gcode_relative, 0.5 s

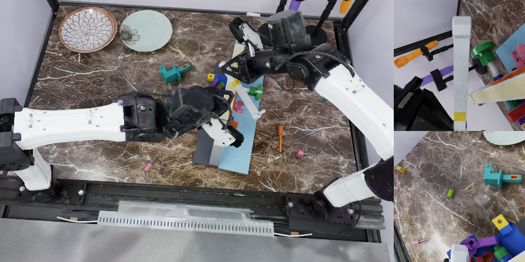R 294 -89 285, 25 76 -61, 72 -56 -40, 14. L 203 -88 288, 63 -64 -44, -13 47 -87, 28. Camera -156 -26 926, 39 1 -92, 6 -100 2

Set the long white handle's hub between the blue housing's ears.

T1 G91 G1 X0.4 Y-0.5 Z-0.3 A0.0 B-0.1 C0.0 S0.0
T2 G91 G1 X6.4 Y-8.9 Z-6.0 A-0.1 B0.0 C0.2 S27.2
